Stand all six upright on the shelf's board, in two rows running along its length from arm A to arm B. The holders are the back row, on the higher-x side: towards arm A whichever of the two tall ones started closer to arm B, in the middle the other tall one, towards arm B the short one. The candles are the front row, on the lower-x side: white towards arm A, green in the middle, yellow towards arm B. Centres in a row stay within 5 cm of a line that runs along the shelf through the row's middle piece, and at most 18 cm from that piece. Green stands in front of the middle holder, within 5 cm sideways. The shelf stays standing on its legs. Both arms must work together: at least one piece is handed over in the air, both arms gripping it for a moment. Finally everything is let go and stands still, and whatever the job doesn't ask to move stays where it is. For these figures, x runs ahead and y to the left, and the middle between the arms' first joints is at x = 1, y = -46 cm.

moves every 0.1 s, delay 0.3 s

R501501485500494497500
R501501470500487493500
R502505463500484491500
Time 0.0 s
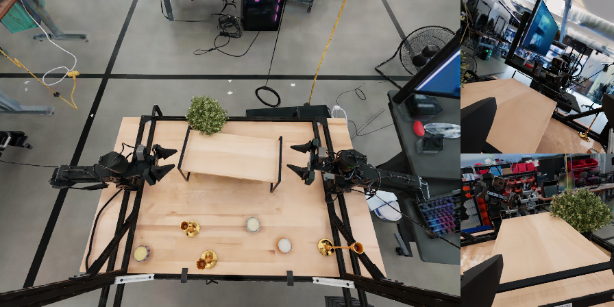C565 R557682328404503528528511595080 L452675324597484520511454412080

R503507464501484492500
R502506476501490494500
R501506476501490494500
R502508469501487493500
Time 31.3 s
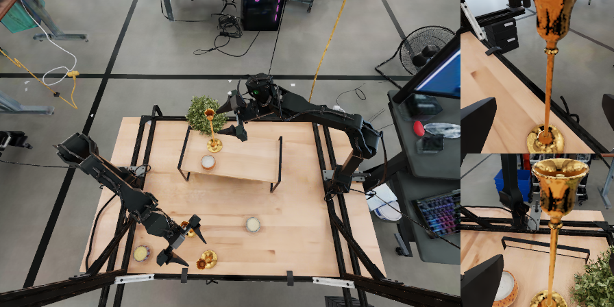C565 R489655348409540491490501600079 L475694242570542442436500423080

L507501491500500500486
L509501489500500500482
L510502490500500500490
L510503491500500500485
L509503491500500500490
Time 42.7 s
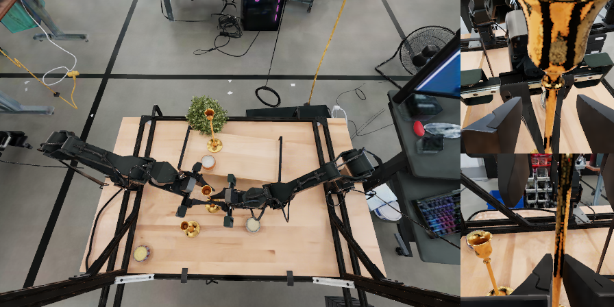C565 R481689287403524506507501600006 L487675287588541477475500403050

L495497501
L495497501
L496497501
L496498501
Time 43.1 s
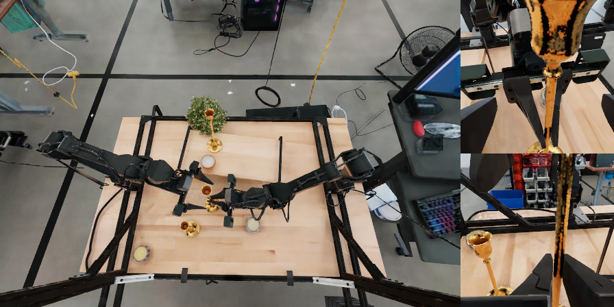C565 R481689287403524506507501600006 L485674288588542477475500403079

L496498501
L493495502
L490491502
L493494502
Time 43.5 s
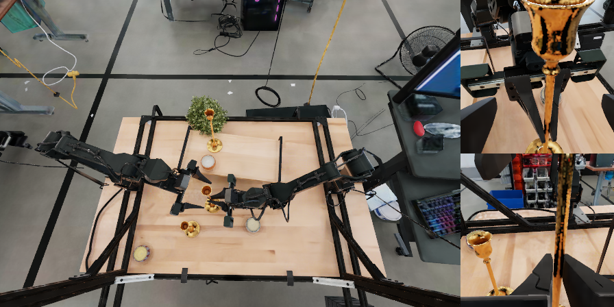C565 R481689287403524506507501600006 L483673288588542477475500403079

L498497501
hold
hold
hold
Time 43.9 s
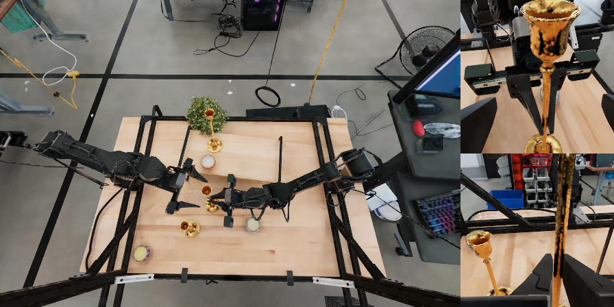C565 R481689287403524506507501600006 L480671289588542477475500403079

L496502493501502501500
L482509476502509505500
L463517457504517510500
L444523447506524514500
L430526448509528515500
L423525456510529515500
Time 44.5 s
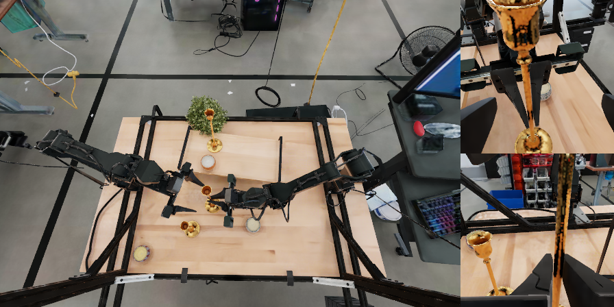C565 R481689287403524506507501600006 L476673282584546471467501406079

L427522470510526513500
L440517483509521509500
L461510492506514505500
L484504498502506502500
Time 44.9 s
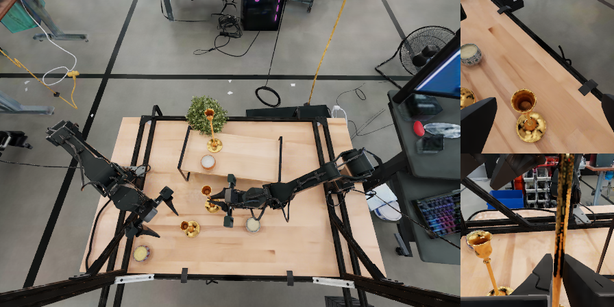C565 R481689287403524506507501600006 L448683263557566451434501425079

L497501500
hold
hold
hold
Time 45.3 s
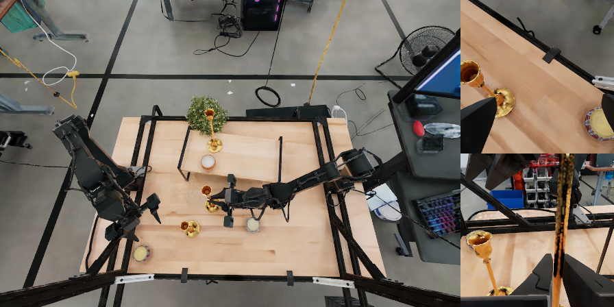C565 R481689287403524506507501600006 L435686259544573447423501437079

hold
R509489507
R517478514
R521467522500502500495
R521463526
R521462530501503500495
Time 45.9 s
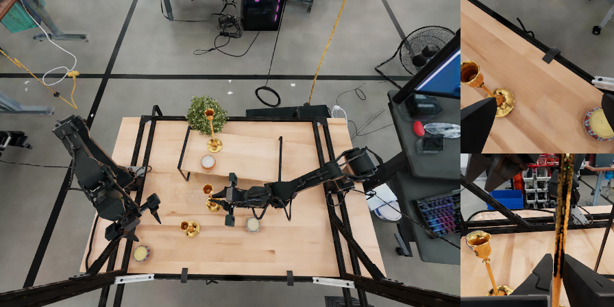C565 R483686289403524507507501600006 L434686259544572447423500437079

R520463532501504500495
R519467534500506500495
R517469538500508500495
R514477537500509500495
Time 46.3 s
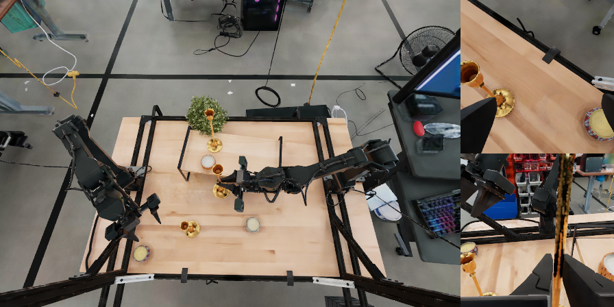C565 R491671300404524511511501599006 L434686259544572447423500437079

R511484535500510500495
R509490529500509500495
R508495531500511500495
R508498534499512500495
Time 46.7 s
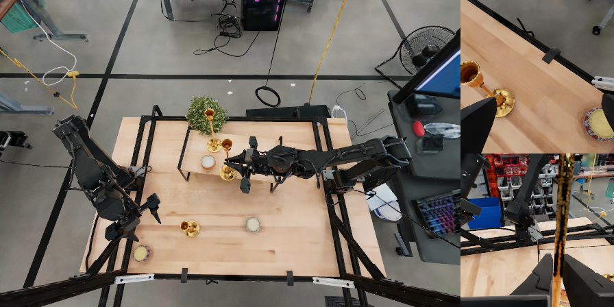C565 R497660315405524521522500598006 L434686259544572447423500437079

R506500531499511500495
R506503530500511500495
R507507532500513500495
R506508529500512500495
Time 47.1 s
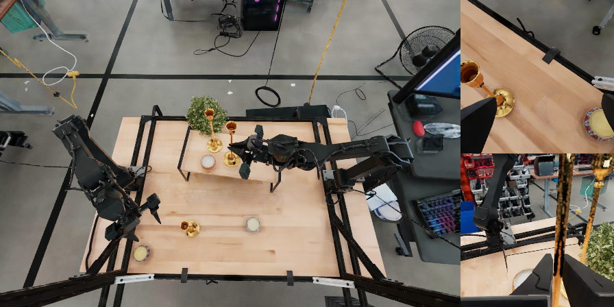C565 R500658328410525535537500593006 L434686259544572447423500437079

R506514526500510500495
R507520526500510500495
R505517519500508500495
R502516509500504500495
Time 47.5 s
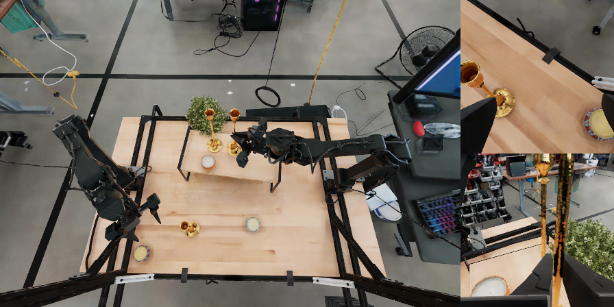C565 R502661339416524549551500586006 L434686259544572447423500437079

R501518504
R501520502
R500515500
R499510499
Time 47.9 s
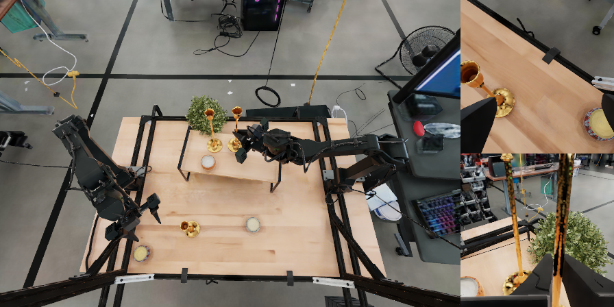C565 R504667346421524557558500581006 L434686259544572447423500437079

R499508500
R500507500
R500505500
R500504499500501500523
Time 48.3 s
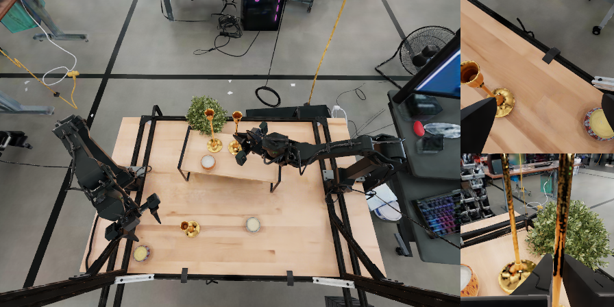C565 R504673346421524556558500581006 L434686259544572447423500437079

R499504499500501499523
R500503500500500499517
hold
hold
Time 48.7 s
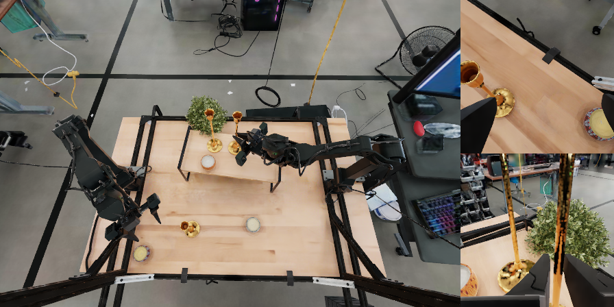C565 R504674346421523557559500581018 L434686259544572447423500437079

hold
hold
R504498497500500500540
R509496493500500500540
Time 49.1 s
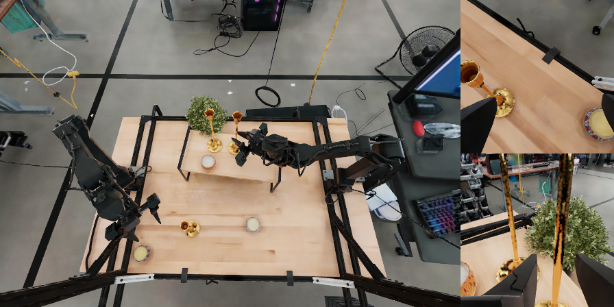C565 R504675346422524557559500581028 L434686259544572447423500437079

R507497494499500500540
R511491493499500500520
R517485489500500500508
R512487491
